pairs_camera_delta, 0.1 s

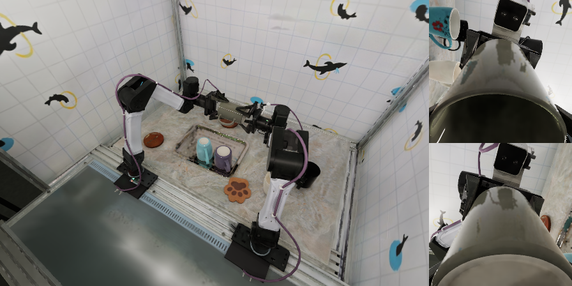R 107 -122 849, -86 -37 35, 10 54 83, 78. L 48 -152 873, 87 37 -33, 6 -74 -67, 83. Camera 783, 0 -67 -74

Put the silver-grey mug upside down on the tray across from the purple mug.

R: position x=-3 y=+1 z=+2 rotation rx=+0.6 ry=+0.1 rz=-0.3 grip=-15 | L: position x=-1 y=+4 z=+0 rotation rx=-0.6 ry=-0.4 rz=+0.3 grip=+13
